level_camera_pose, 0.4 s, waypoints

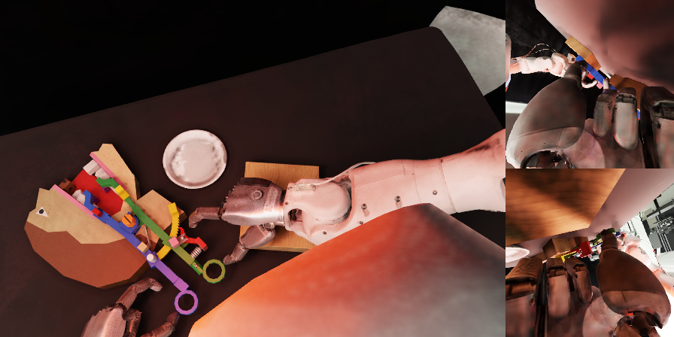R -69 745 155, -54 79 -29, 68 21 -70, 79, tips -66 -47 199, -64 -141 200, -28 -77 96, -8 -81 89, 9 -88 81. L -159 755 37, 69 56 46, -59 7 80, 48, tips -58 64 197, -56 122 198, -29 79 95, -10 81 92, 9 87 82. Camera 801, 0 93 37, 100 0 0
R483686289446579471568521430079t500500500i500500500m500500500r500500500l500500500 L460689259569556546441507580048t500500500i500500500m500500500r500500500l500500500

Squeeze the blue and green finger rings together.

R482686287445579472567521428081i500501500 L460689259569556546441507580050t500501500i500499500
